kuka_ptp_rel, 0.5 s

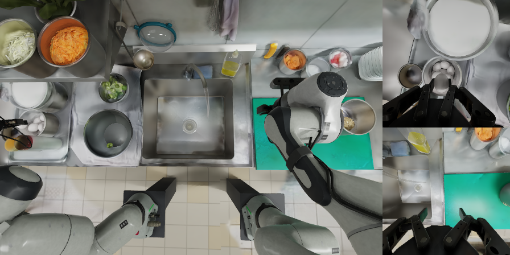R joints 3 -12 -2 -140 0 128 0, 456 -302 240, 0 1 -100, 0 -100 -1, 88. L joints 40 30 18 -99 -24 132 59, 419 877 174, 21 2 -98, 19 -98 2, 41. Camera 299 0 1018, 12 5 -99, 1 -100 -5

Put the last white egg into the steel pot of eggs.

R: GRIP(87.7)
L: PTP_REL {A1 -0.26, A2 0.83, A3 -0.14, A4 -0.05, A5 0.09, A6 0.82, A7 -0.27}
L: GRIP(21.0)
